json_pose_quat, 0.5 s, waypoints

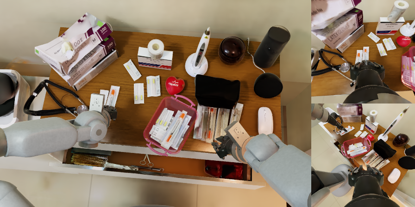R 347 -191 131, 30 27 -91, 67 -74 1, 19. L 493 176 14, 50 -6 -86, -12 -99 0, 12. Camera 86 -5 1305, 31 1 -95, 3 -100 0
{"right": {"position": [0.347, -0.191, 0.131], "rotation": [0.072, -0.912, -0.354, -0.195], "gripper": 0.019}, "left": {"position": [0.493, 0.176, 0.014], "rotation": [0.015, 0.964, -0.058, 0.260], "gripper": 0.012}}

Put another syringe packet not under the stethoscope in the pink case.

{"right": {"gripper": 0.020}, "left": {"position": [0.489, 0.148, 0.106], "rotation": [0.016, 0.963, -0.058, 0.261], "gripper": 0.000}}
